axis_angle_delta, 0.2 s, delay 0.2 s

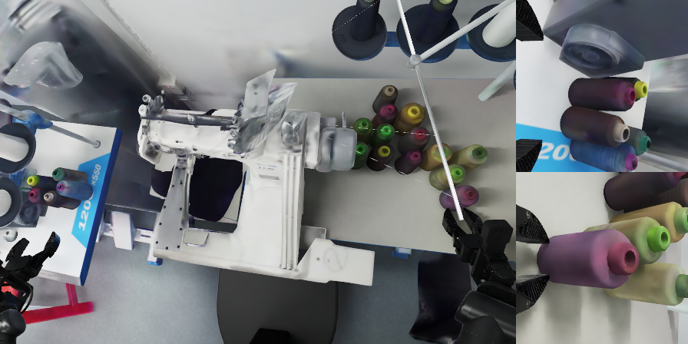R 382 -585 25, 70 4 -71, 6 -100 0, 36. L 267 715 72, 78 18 -60, 23 -97 0, 105. Camera 296 -195 1051, 19 18 -97, 5 -98 -17

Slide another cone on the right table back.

right position: 6.1 2.1 0.2; rotation: -0.05 1.00 -0.05 0.5; gripper: 3.5
left position: 0.0 0.0 0.0; gripper: 10.5
